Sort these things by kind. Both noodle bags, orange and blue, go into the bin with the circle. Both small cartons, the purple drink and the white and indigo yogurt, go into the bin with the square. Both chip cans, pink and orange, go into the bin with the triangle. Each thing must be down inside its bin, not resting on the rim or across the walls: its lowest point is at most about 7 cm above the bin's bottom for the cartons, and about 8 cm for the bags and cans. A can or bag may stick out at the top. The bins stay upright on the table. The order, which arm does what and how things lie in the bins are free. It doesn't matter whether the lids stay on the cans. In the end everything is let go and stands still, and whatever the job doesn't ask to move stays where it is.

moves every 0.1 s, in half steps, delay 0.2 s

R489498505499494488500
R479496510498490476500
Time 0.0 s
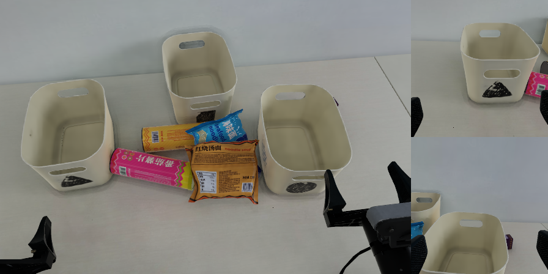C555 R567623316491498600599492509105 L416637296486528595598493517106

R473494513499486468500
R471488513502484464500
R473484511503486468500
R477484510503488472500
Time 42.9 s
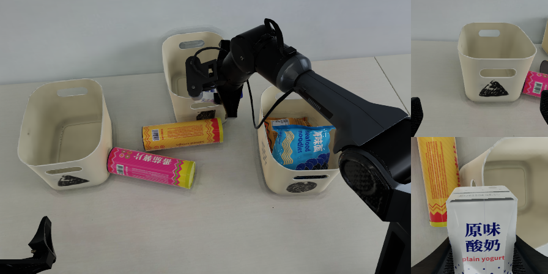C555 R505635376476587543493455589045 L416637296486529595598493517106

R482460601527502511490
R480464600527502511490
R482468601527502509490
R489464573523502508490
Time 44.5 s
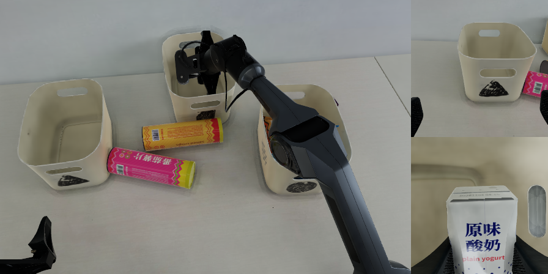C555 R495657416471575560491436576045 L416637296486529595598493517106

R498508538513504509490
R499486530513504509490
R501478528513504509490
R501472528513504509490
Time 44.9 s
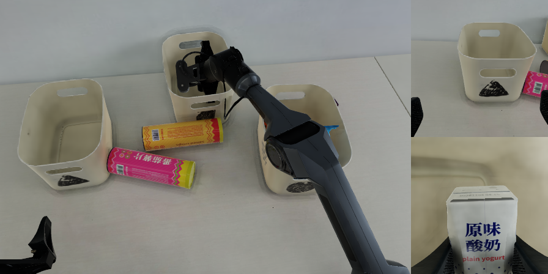C555 R495668418472575560491436576045 L416637296486529595598493517106

R501476526513504509490
R502470524511504509490
R502468522511504507490
R502466522511504507490
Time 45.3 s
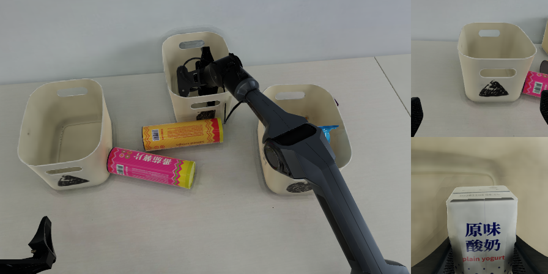C555 R495672419472575560491436576045 L416637296486529595598493517106

R500464522511504507490
R500462524513504509490
R500464522511504509490
R500470520511504509490
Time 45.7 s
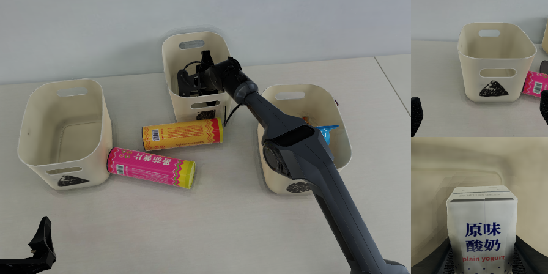C555 R495674419472575560491436576045 L416637296486529595598493517106

R502474518509504507490
R502474516507504507490
R503472514505504507490
R505472515505504507490
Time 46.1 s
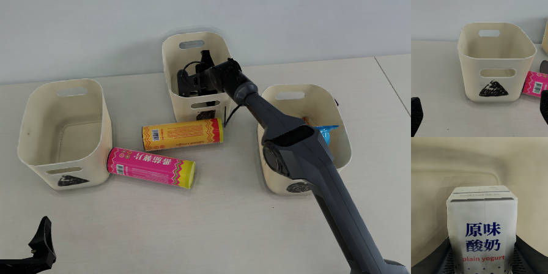C555 R495674420471574561491434575045 L416637296486529595598493517106

R505472515505504507490
R505474515505504507490
R505472515505504507490
R505474513506504505490
R503476510506504505490
R499476508506502505490
R493478505506502505490
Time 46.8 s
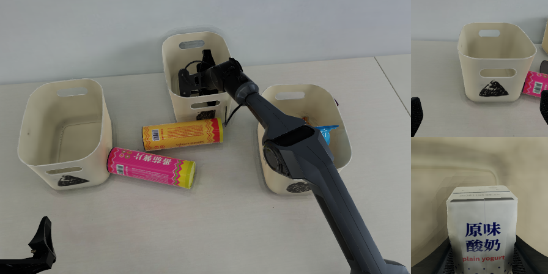C555 R496674421472573562493434575045 L416637296486529595598493517106

R494480503
R496484502
R496488500
R496494500
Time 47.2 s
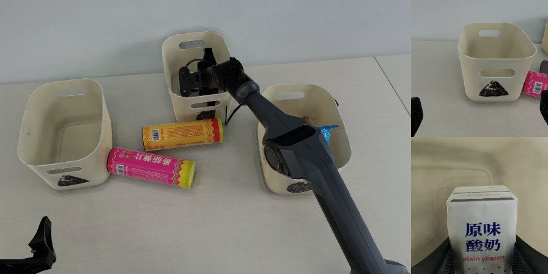C555 R496672422471572563495433574045 L416637296486529595598493517106

hold
R498502498
R498502498
R498502498
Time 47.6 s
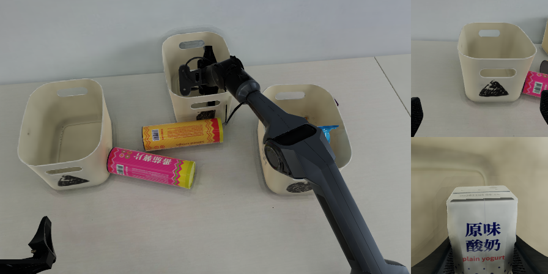C555 R496671422471571564495432573045 L416637296486529595598493517106

R498502498
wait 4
R500502500498500498520
R500502500498500498520
R500502500500500500516
R502512498
